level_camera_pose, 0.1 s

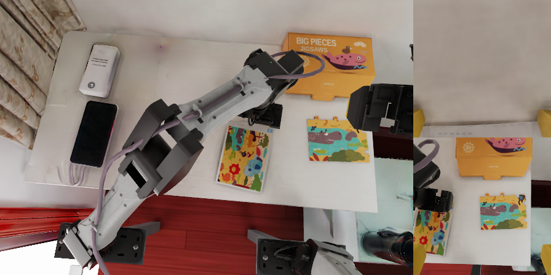R 285 388 152, 2 88 47, 100 1 -6, 94. L 114 686 239, 1 100 1, 98 0 -21, 94. Camera 698, 0 97 26, 100 0 0
R571597288502588547600501494094 L528672310501600501598500479094

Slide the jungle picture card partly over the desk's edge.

L527671304501600500596499472094
